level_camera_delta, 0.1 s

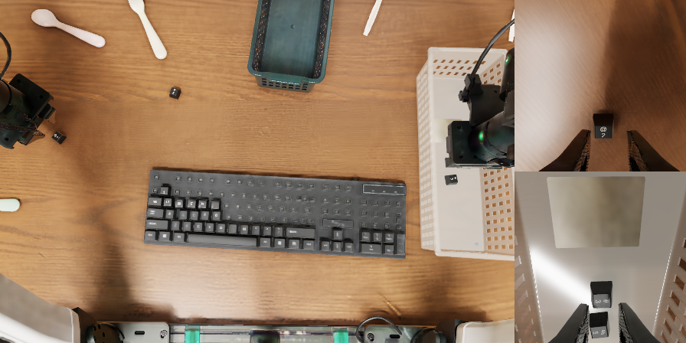R 325 675 170, 1 100 4, 100 -1 -2, 20. L -379 674 223, -2 100 4, 56 -2 82, 25. Camera 719, -2 98 21, 100 2 0

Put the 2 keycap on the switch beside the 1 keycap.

R500500500500500500499 L502504498499501500505
